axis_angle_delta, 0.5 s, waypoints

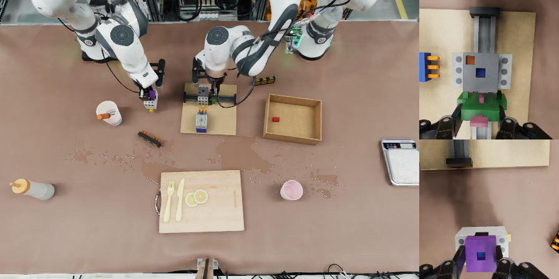R 310 -241 109, 0 -1 -100, 100 -5 0, 40. L 282 46 73, 1 -1 -100, -100 4 -1, 44. Camera 860 27 1056, -34 -1 -94, 0 100 -1

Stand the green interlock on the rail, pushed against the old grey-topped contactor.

right position: 0.0 0.0 0.0; gripper: 0.1
left position: 0.0 -0.5 -0.4; rotation: 0.33 0.79 -0.52 0.2; gripper: 0.4
